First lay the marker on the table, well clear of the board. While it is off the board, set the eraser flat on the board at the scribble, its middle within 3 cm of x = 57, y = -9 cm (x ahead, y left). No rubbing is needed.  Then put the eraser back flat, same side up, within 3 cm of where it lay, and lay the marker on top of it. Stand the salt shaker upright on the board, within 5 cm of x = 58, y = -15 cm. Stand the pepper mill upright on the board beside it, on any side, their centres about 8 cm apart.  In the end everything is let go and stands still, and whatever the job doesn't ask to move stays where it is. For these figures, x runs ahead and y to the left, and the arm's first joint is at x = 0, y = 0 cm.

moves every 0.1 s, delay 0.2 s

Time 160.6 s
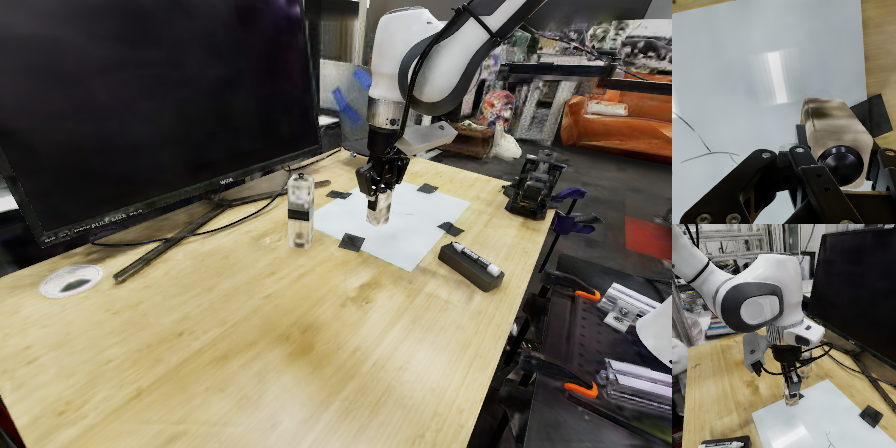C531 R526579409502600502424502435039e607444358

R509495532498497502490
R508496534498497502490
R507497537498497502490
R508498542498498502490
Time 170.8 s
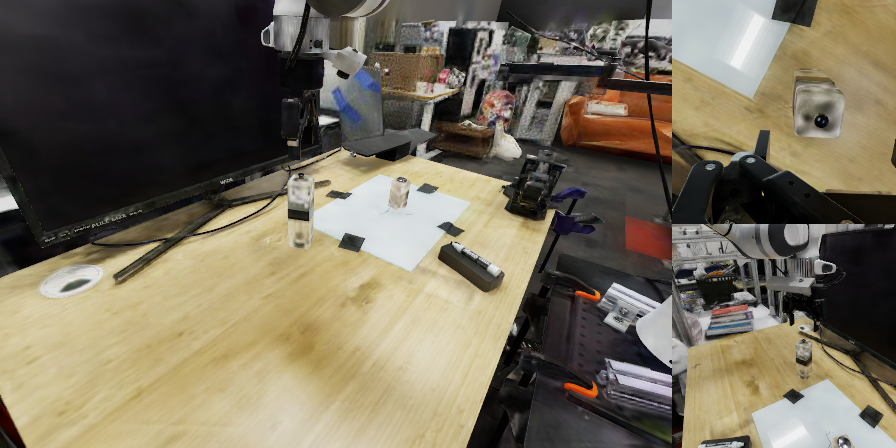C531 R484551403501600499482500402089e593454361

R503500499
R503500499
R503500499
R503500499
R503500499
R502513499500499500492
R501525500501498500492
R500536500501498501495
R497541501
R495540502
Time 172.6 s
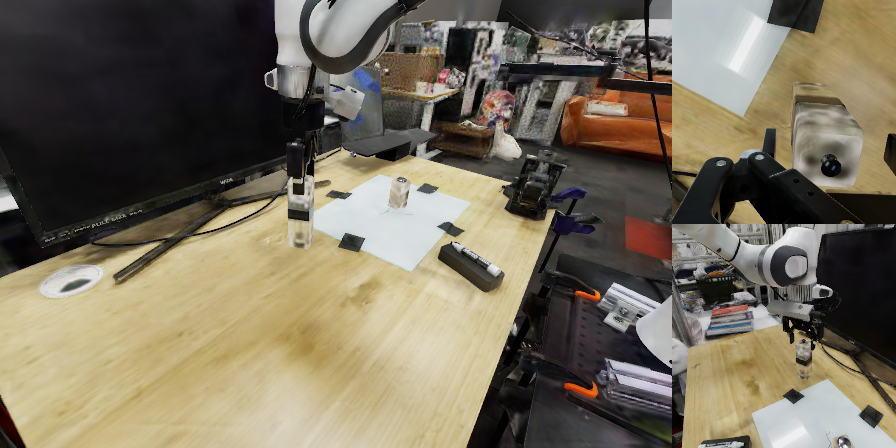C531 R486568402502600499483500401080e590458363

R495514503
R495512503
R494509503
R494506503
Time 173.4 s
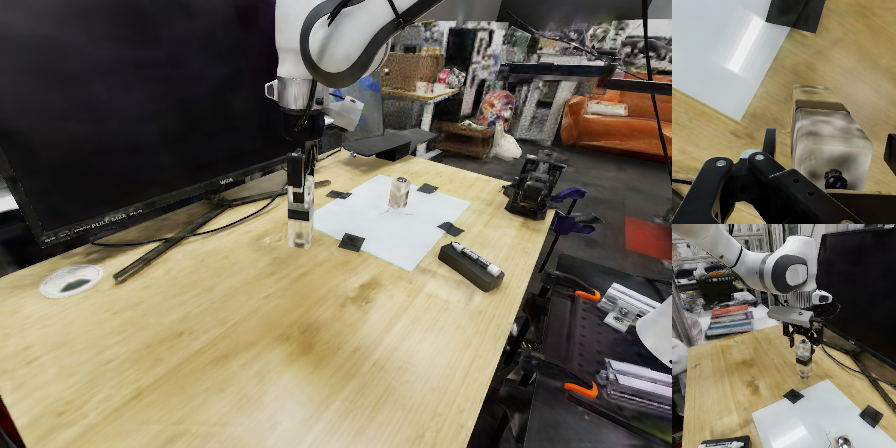C531 R486572402502600499484500401080e588459364

R497503502
R498502501
hold
hold
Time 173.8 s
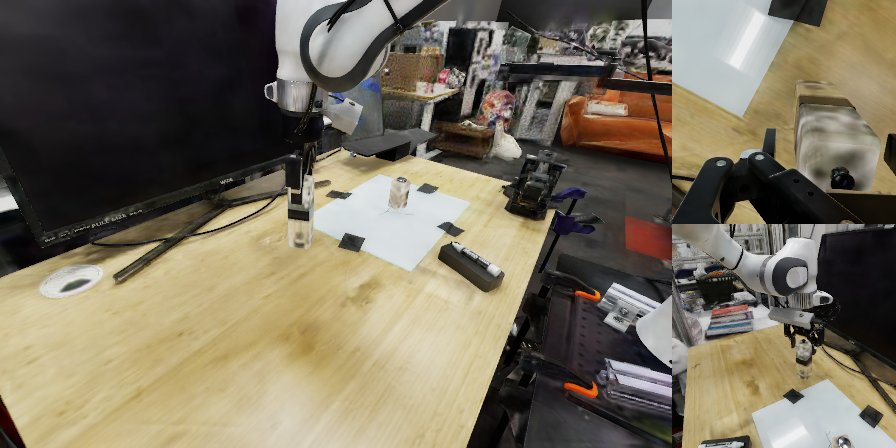C531 R485573403500600500483500401080e588460364

hold
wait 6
R500499500500500500460
R500499500500500500460
R500499500500500500460
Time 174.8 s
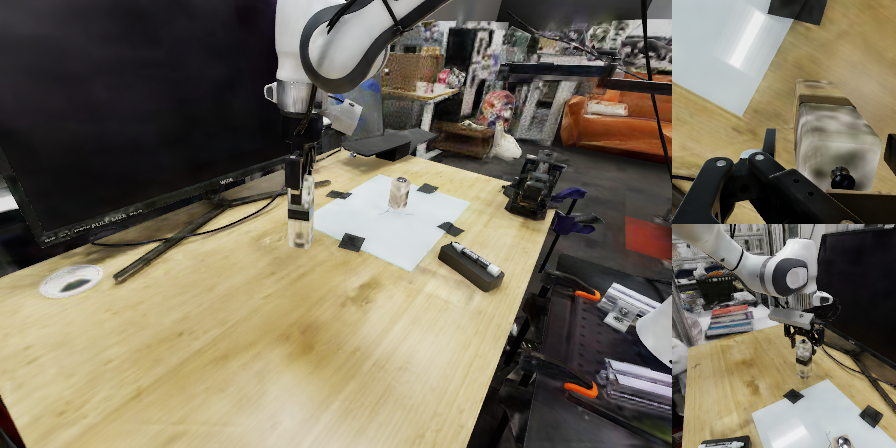C531 R484573403500600500483500401079e588460364

R500499500500500500460
R500499500500500500460
R501499500500500500460
R501499500500500500460
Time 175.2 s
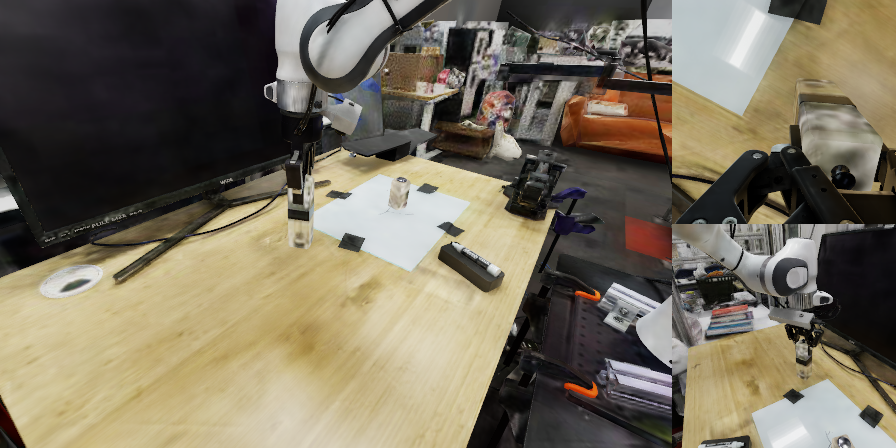C531 R484573403500600500483500401047e588460364

R501499500500500500460
R501499500500500500460
hold
hold
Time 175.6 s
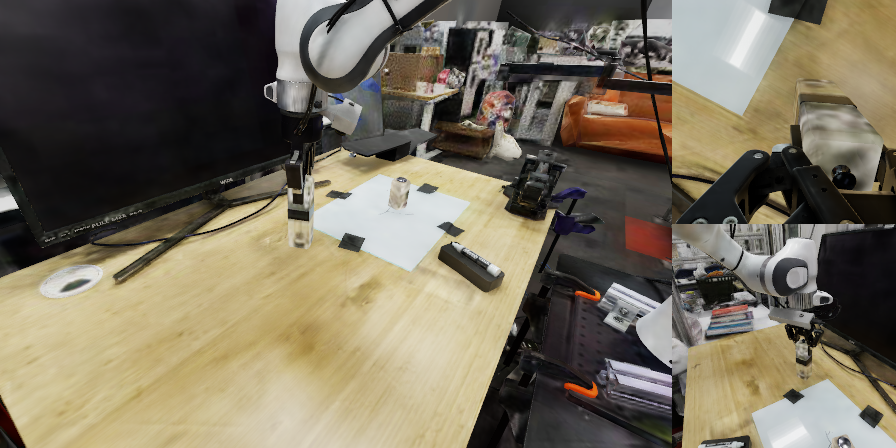C531 R484573403500600500483500401046e588459364

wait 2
R504485502
R507471505
R518466513
R529464519
R539468524
R535479517498498499490
R538487516497498499490
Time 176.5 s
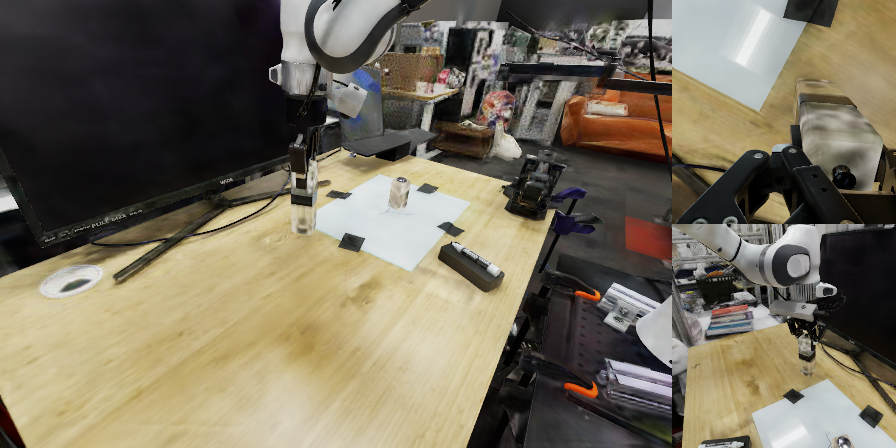C531 R487565408499600502481502402046e591456363

R540492514496498499490
R543494517496497499490
R536494513496497500490
R537494515497497501490
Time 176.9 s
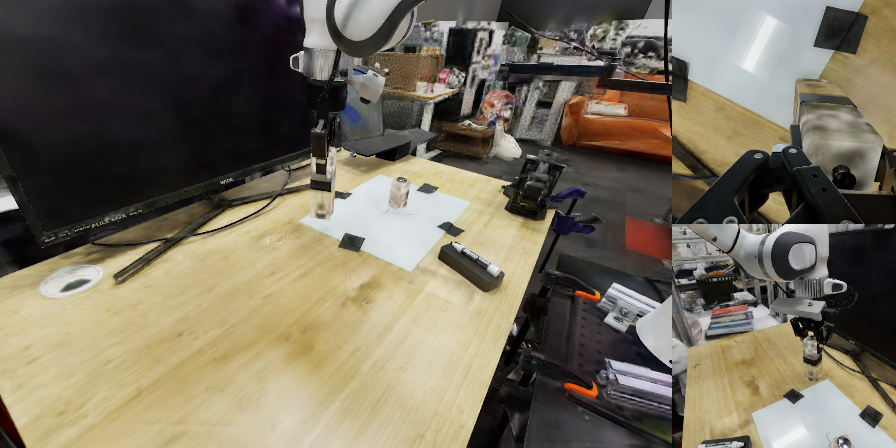C531 R497561415501600503481503402046e597452363

R538495515497497501490
R540497518497497502490
R533497514498497502490
R533499516498497503490
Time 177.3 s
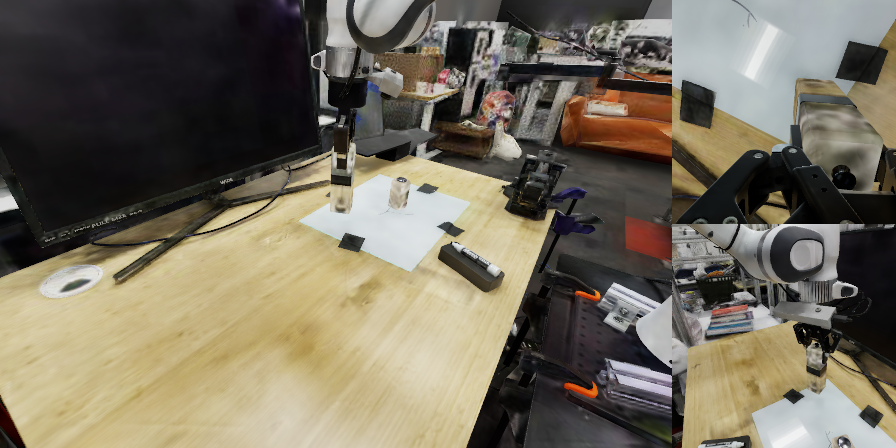C531 R507561422502600502481502402046e601449364

R534501517498497503490
R536503518498497503490
R536507519498497503490
R532509517498498503490
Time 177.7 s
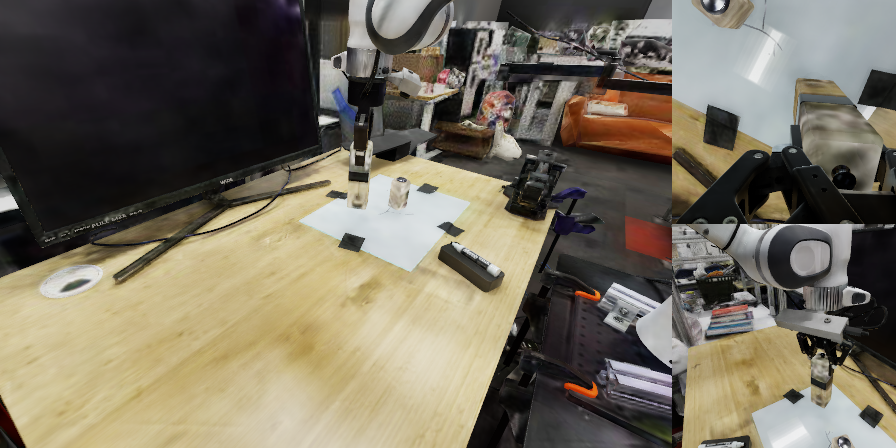C531 R517561429502600502481502402046e605447364

R527509512498498503490
R518506506498497503490
R512507501498497503490
R507508499498497503490
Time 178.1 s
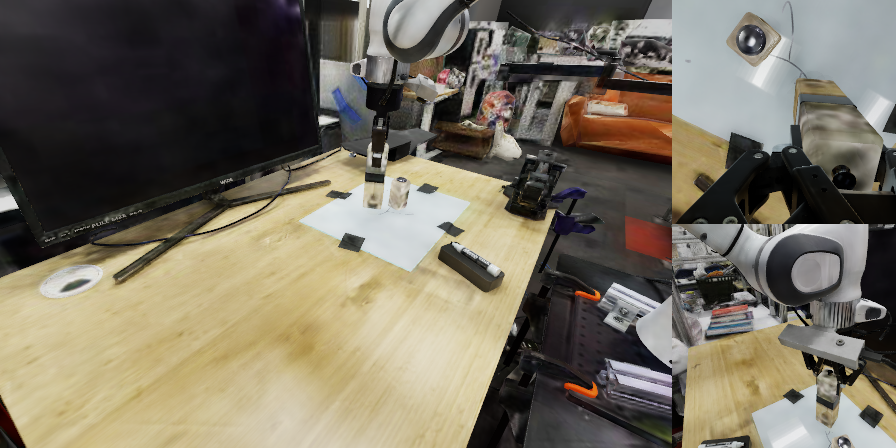C531 R527565435502600502480502402046e608446366

R505509498498497503490
R504509499498497503490
R503509500498498503490
R501510500498498503490
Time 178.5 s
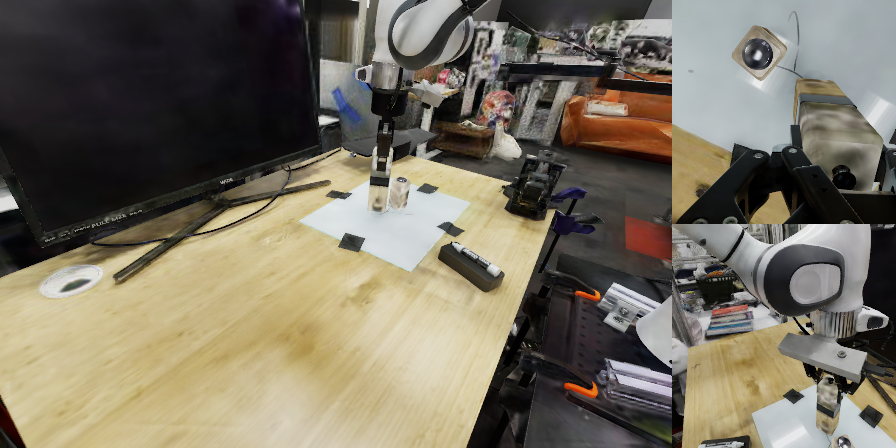C531 R530567436502600501481502402046e609446366

R500511499498498503490
R499512499498497503490
R498511499498497502490
R498508499498498502490
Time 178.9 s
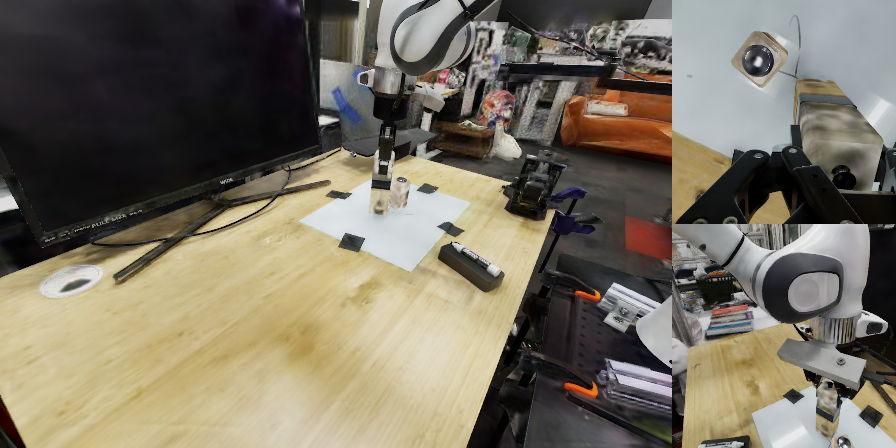C531 R531570436502600501481502402046e609447367

R498505500498498502490
R497503500499498503490
R497502500499498503490
R497502500499498503490
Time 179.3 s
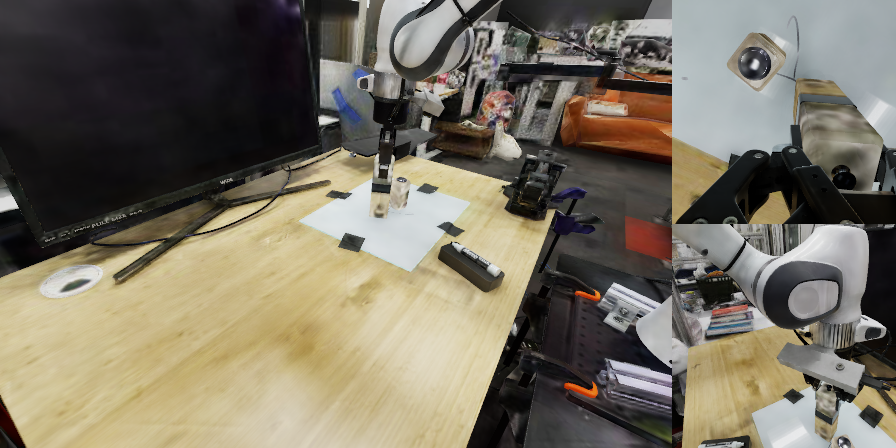C531 R531571436502600501481501402046e608447367

R499502499498498502490
hold
hold
hold
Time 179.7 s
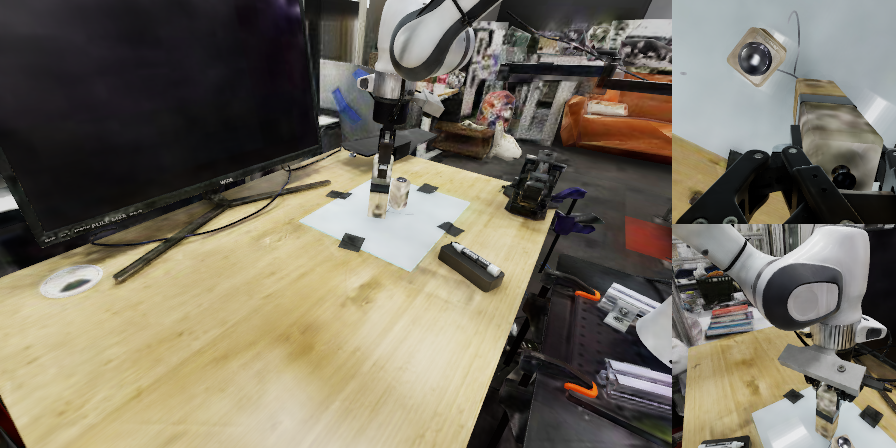C531 R530572436501600500482501402046e608447367

R498500499
R498500498
R499500499
hold
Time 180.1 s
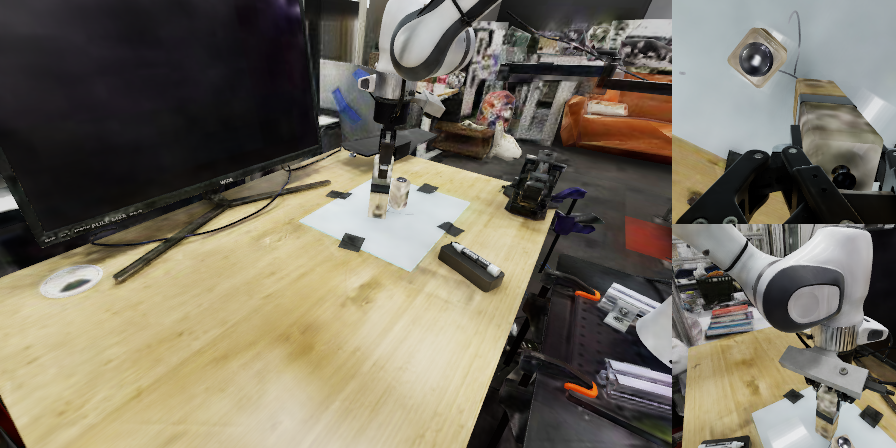C531 R530572436500600500483500401046e608447368

hold
R500500500500500500535
R500499500500500500535
R500499500500500500535
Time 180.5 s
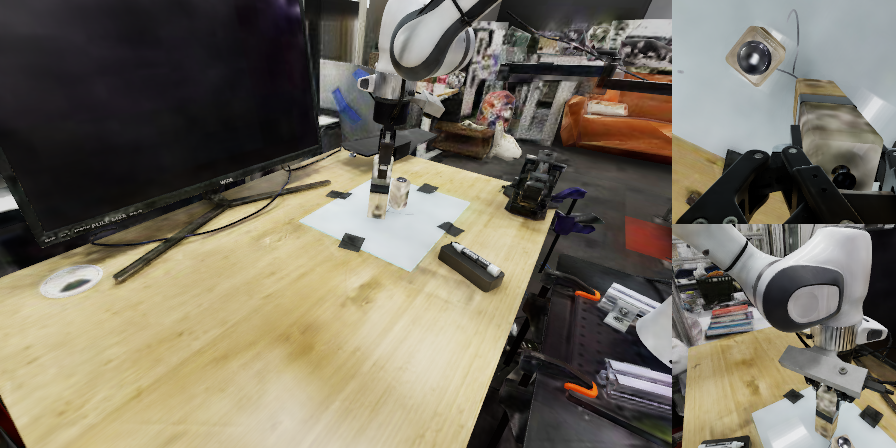C531 R530572436500600500483500401046e608447368

R500500500500500500526
R500500500500500500517
R500500500500500500507
hold
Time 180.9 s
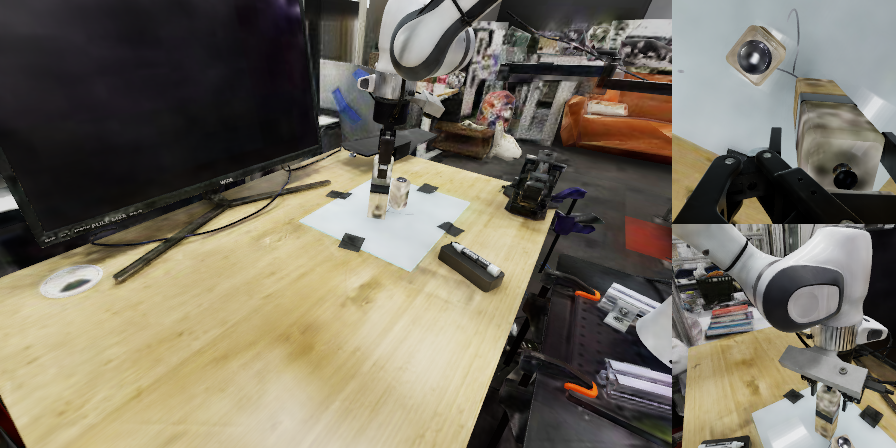C531 R530572436500600500483500401077e608447368

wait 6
R500486500
R500471500
R501450499500500500507
R504433497500500499507
R512430492499500498506
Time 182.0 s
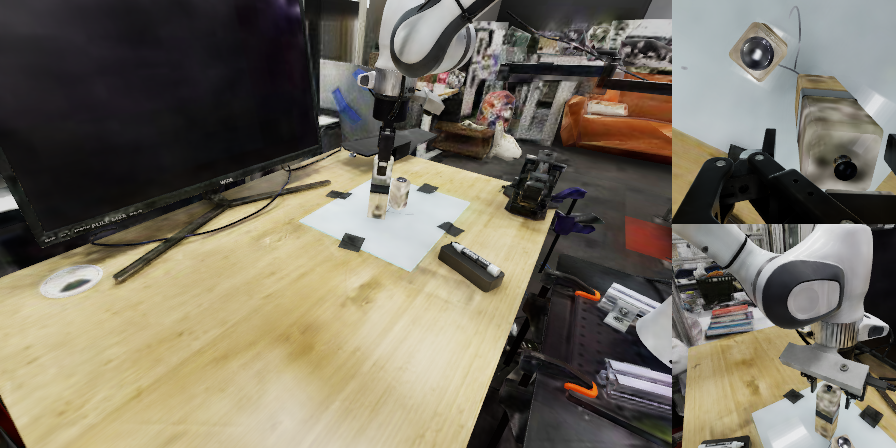C531 R529569437499600500483500401082e609446366

R520433486
R526451482
R529466481
R524484484
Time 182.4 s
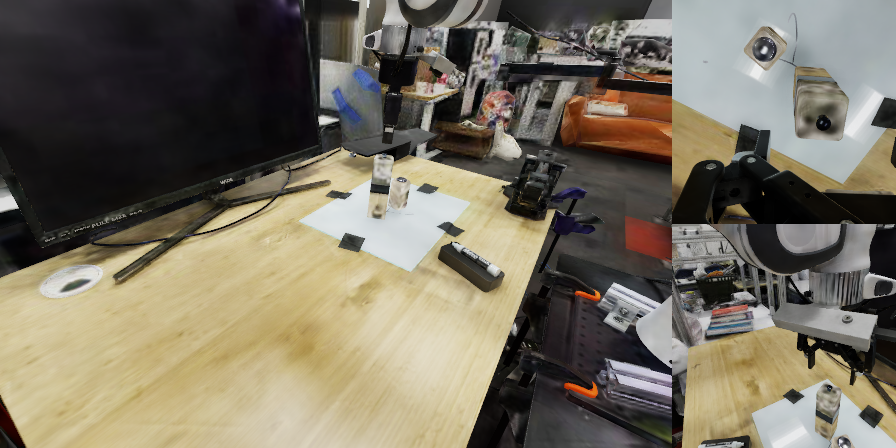C531 R531550436499600501483500402088e615441360

R519495487
R513500491
R509502493
R507501495
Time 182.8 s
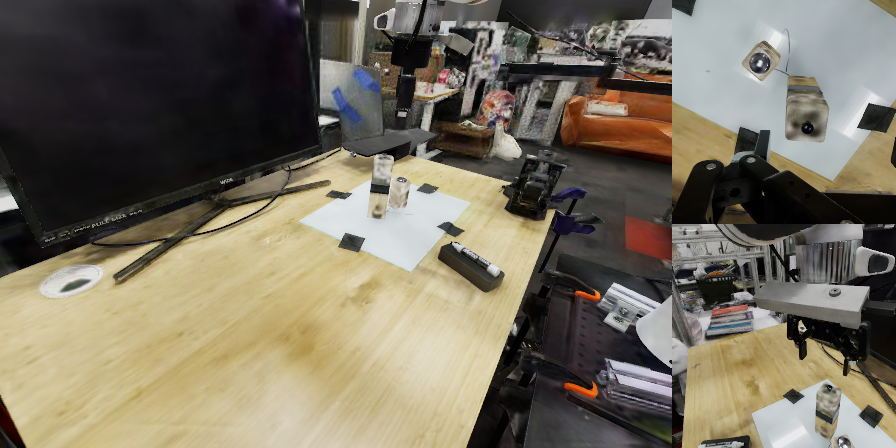C531 R535543433499600501483500402088e619438355

R506500496
R506499496
R505498497
R503498498
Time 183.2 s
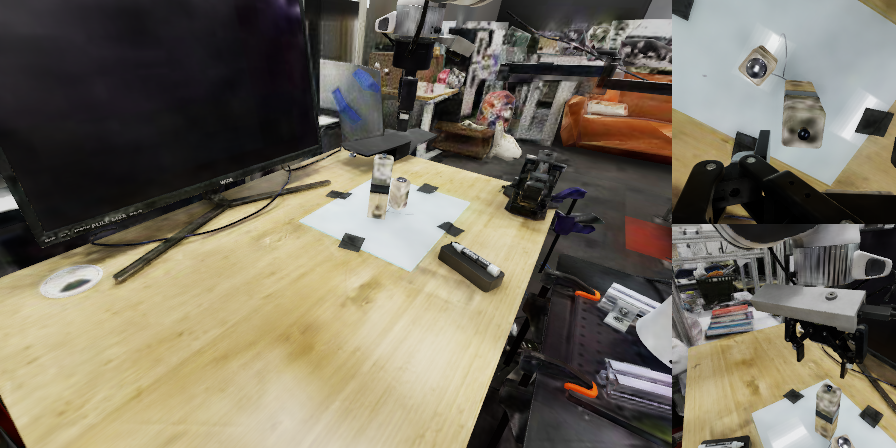C531 R536544432500600500483500401088e620438354

R501499499
hold
hold
hold
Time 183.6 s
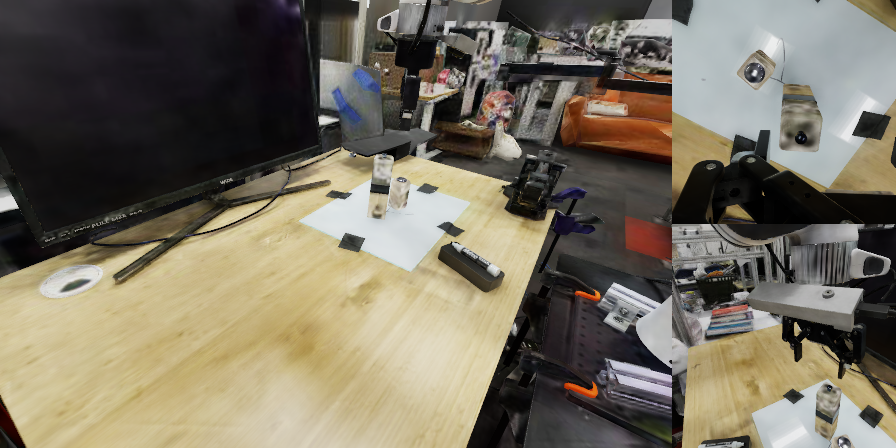C531 R537543431500600500483500401088e620438354

hold
hold
hold
hold
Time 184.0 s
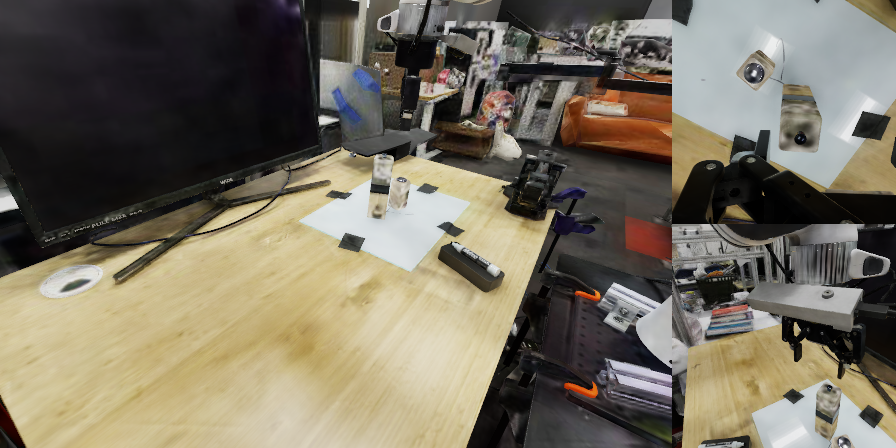C531 R537543431500600500483500401088e620438354

hold
hold
hold
hold
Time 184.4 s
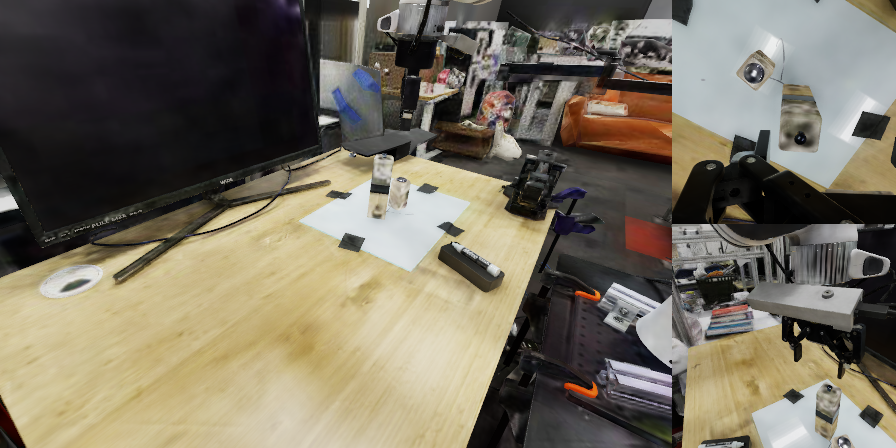C531 R537543431500600500483500401088e620438354

hold
hold
hold
hold
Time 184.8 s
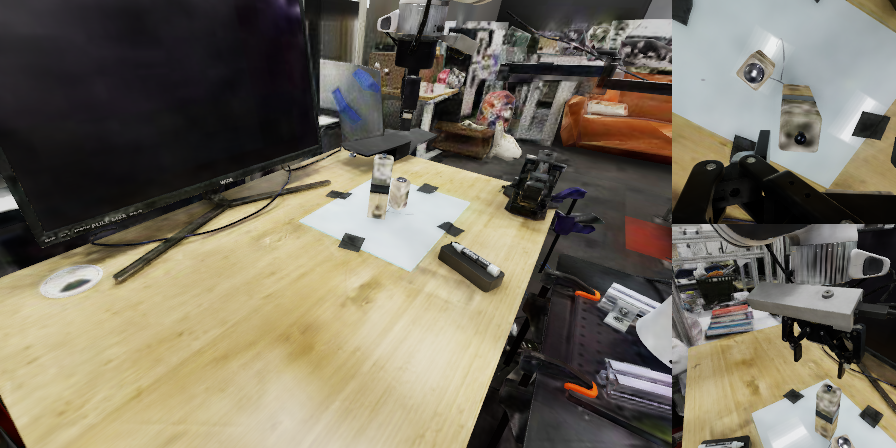C531 R537543431500600500483500401088e620438354

done
